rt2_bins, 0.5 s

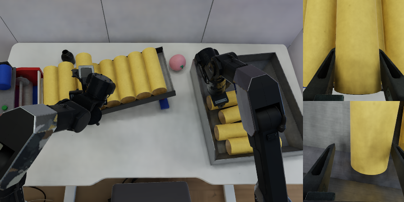R 434 -255 52, 14 -26 -96, -97 -22 -8, 75. L 414 193 144, 74 25 -62, 18 -97 -17, 54. Camera -7 3 863, 47 -2 -88, -2 -100 1

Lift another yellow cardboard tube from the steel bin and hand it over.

0 129 127 117 128 128 128 55 128 129 123 127 127 128 73
